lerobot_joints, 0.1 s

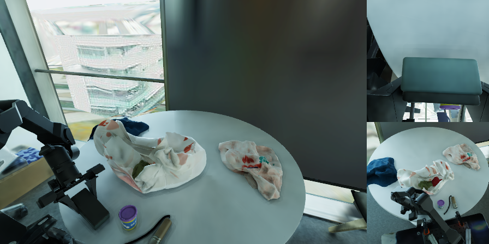R joints 37 146 98 -73 24 -38, 312 143 34, -12 -60 -79, 99 -17 -2, 51. Camera 89 -294 513, 81 37 -45, 42 -91 0
{"j1.pos": 36.7, "j2.pos": 145.8, "j3.pos": 98.3, "j4.pos": -72.6, "j5.pos": 24.1, "j6.pos": -37.5, "grip.pos": 59}

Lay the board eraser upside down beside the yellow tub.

{"j1.pos": 36.6, "j2.pos": 147.6, "j3.pos": 98.7, "j4.pos": -71.6, "j5.pos": 24.3, "j6.pos": -37.9, "grip.pos": 55}
